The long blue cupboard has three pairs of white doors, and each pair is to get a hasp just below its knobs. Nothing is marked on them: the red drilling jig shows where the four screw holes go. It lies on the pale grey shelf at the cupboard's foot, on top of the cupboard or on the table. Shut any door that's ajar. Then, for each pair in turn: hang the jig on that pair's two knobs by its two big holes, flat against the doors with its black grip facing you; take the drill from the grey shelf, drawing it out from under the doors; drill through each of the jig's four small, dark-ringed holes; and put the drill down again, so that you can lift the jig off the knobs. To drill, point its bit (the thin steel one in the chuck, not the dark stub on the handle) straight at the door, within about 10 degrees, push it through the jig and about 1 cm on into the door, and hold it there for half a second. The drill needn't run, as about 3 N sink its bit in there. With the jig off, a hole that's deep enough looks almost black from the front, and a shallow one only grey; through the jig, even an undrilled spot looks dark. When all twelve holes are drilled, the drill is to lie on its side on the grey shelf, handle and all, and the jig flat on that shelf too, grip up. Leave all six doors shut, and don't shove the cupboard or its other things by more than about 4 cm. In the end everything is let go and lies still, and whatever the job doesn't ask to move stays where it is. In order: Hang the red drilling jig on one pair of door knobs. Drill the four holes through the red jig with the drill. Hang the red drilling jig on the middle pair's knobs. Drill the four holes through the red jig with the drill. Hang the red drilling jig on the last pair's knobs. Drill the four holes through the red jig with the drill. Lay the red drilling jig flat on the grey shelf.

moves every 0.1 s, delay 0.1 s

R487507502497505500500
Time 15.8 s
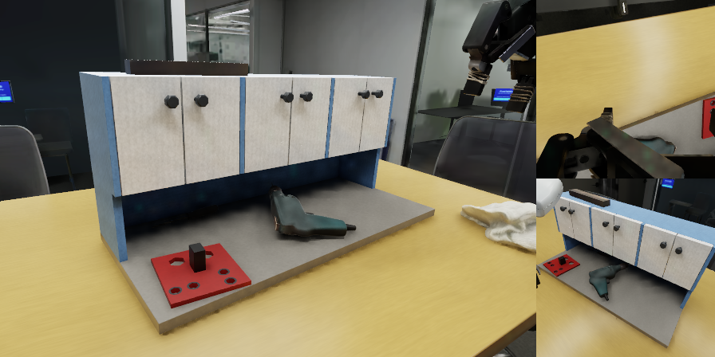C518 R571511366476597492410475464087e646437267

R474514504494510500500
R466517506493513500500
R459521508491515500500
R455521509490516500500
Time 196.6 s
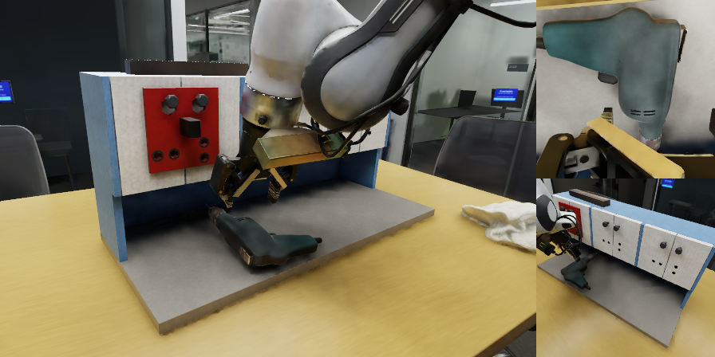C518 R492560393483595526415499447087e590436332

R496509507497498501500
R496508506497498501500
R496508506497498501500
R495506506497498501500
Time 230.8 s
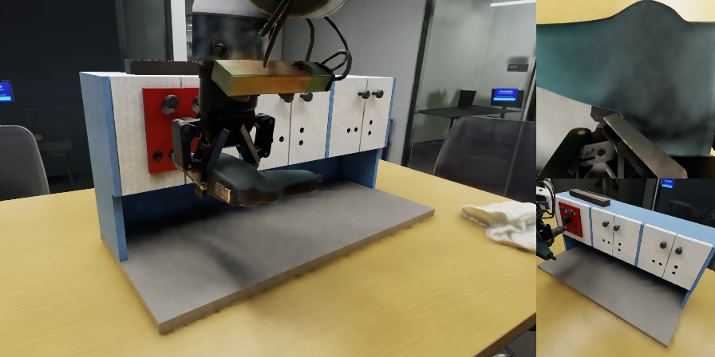C518 R484542367494600508421500439068e592432323

R494496511
R494496511
R494496511
R494496511
R494496511
R494496511
R494496511
R496499505
R499502498
R503502492
R508502486
R512502479
R516500474502501502490
R518497469502501502490
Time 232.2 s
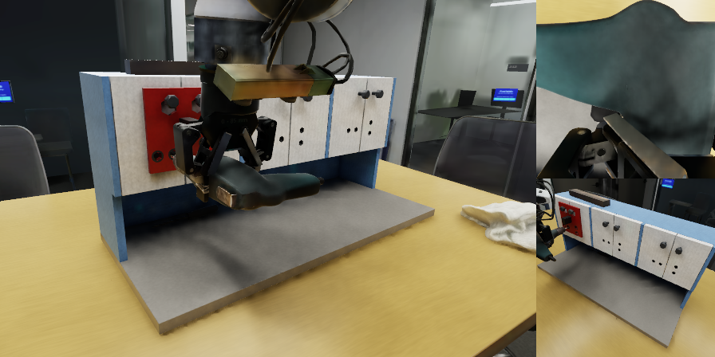C518 R485544366494600508421500439068e592432323

R520496466501502502490
R509496467501502502490
R499497471501502503490
R492497476500502503490
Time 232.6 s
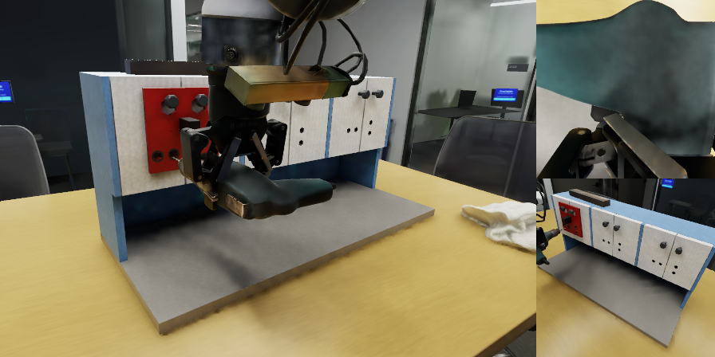C518 R488544360495600508421501439068e595430320

R489498484500502503490
R488499490500502502490
R488499494500503502490
R487500497500503502490
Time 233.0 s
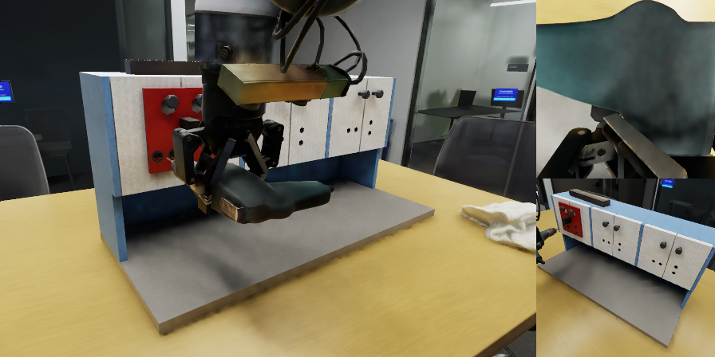C518 R487543357494600508421501439068e595430319

R488501498
R489501499
R490500501
R491498502
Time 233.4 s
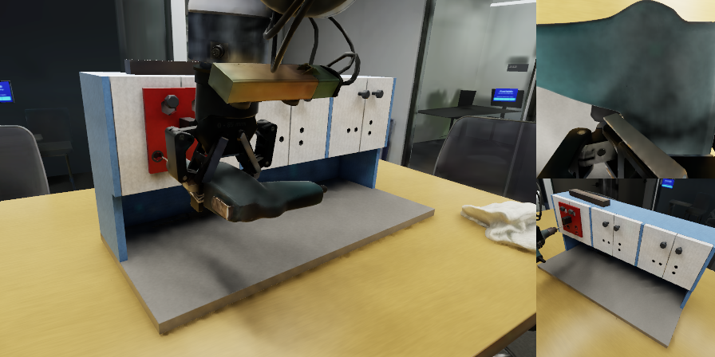C518 R484543358494600508421500439068e593431320

R493498501
R495498499
R497499498
R499500497
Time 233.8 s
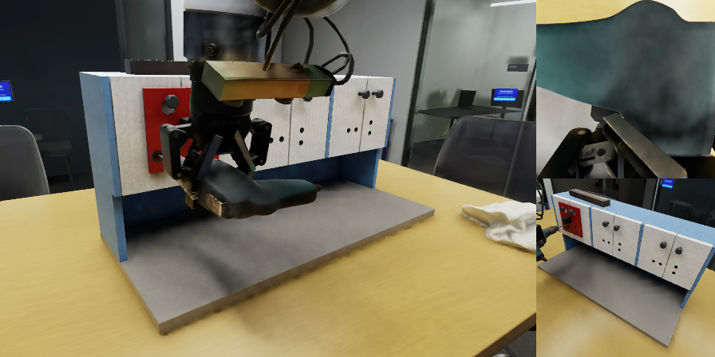C518 R482543359493599507420499439068e592431321

R499500497
R499500496
R499500496
R499500497
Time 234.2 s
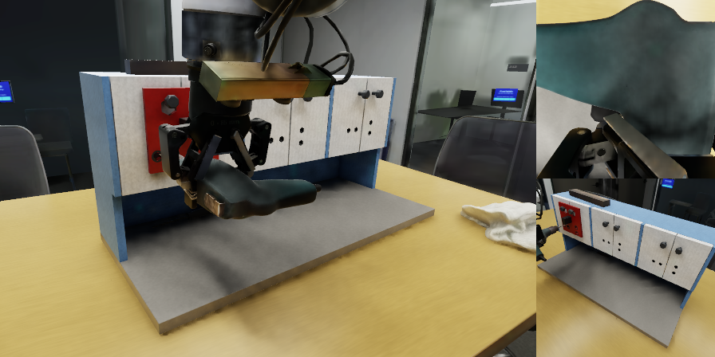C518 R482543359493599508420499440068e592431321

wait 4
R500500502
R499500503
R498500505
R497500506
R496501507499499499490
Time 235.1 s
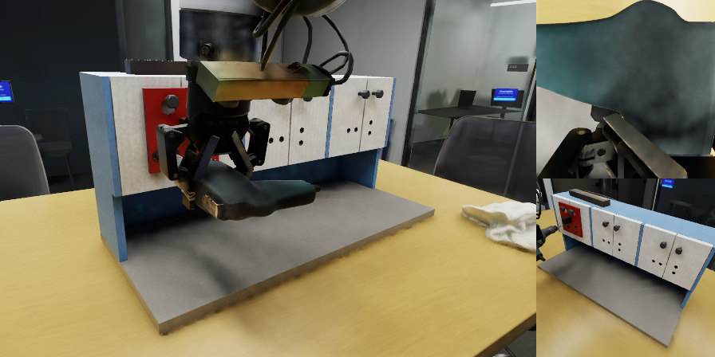C518 R482543358493599508420499441068e592431321

R496501508
R496501508
R497501507
R499501505
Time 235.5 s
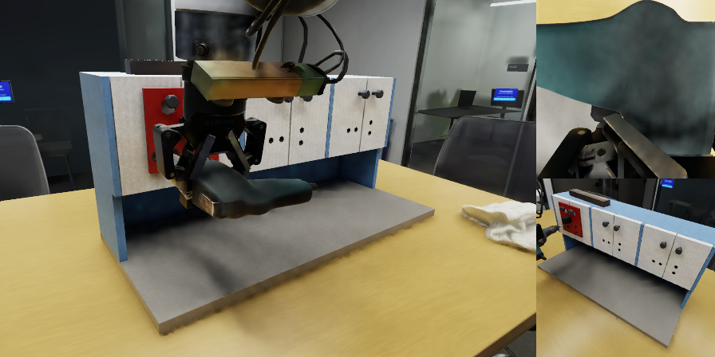C518 R481543359494600508419500441068e591432322

R500500504
R501500503
R501500503
R500500503
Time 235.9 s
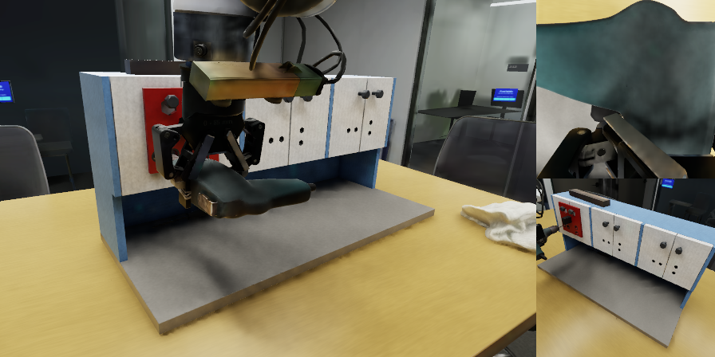C518 R480543359494600508419500441068e590432322

R500500503
R499500502
R499500502
hold
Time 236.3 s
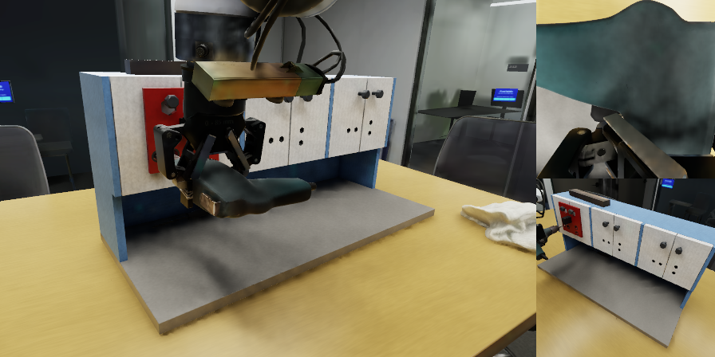C518 R481543360494600508420500440068e590432323

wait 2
R497498503
R496497505
R495496508
R494495509
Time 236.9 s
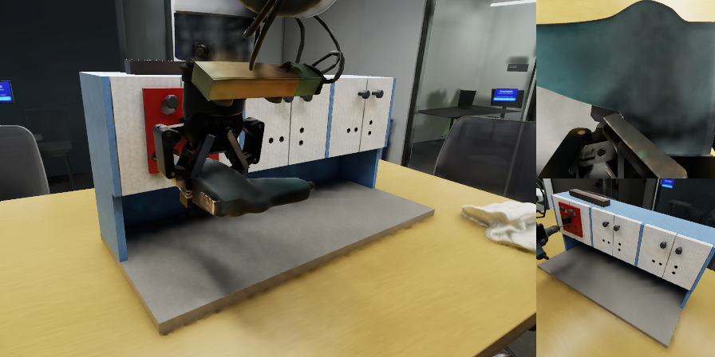C518 R480543361494600508420500440068e590433323

R495495507
R495495507
R495495508
R494495509
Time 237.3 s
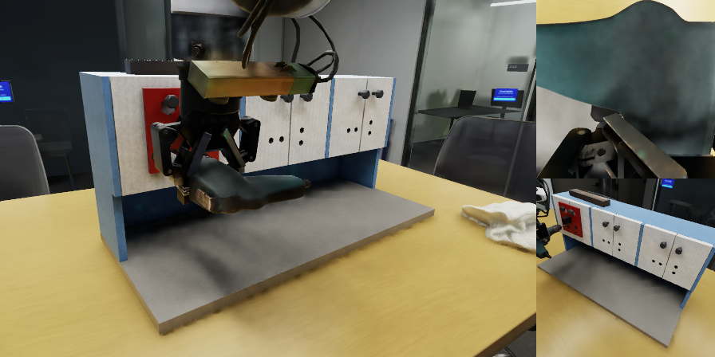C518 R479543363494600507420500439068e589433324

R494495510
R493495510
R492496509
R492496509
